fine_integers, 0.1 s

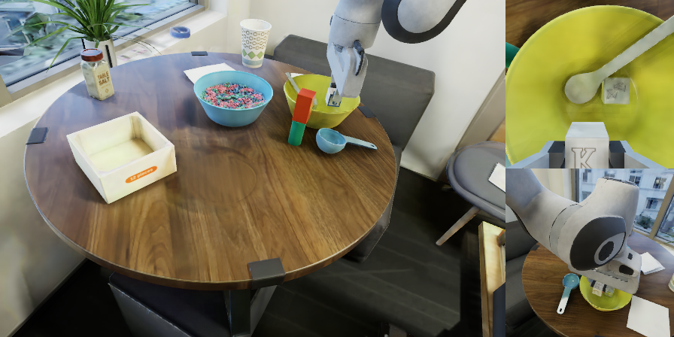R 548 -127 81, -1 0 -100, 48 -88 -1, 29. Camera 404 527 410, 33 -66 -67, -85 -51 9
54794,-12703,8068,-30391,-7797,97,2907

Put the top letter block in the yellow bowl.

54999,-12606,8067,-30454,-7855,86,2408
